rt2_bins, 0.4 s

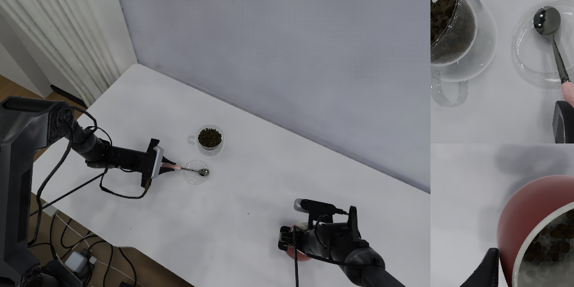R 372 -132 96, 14 4 -99, 29 -96 0, 91. L 406 299 45, 50 -59 -63, -86 -25 -44, 10. Camera 142 10 823, 45 23 -86, 48 -87 2

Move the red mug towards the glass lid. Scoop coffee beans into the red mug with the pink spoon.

0 138 169 126 128 129 141 77 128 128 128 128 128 128 255
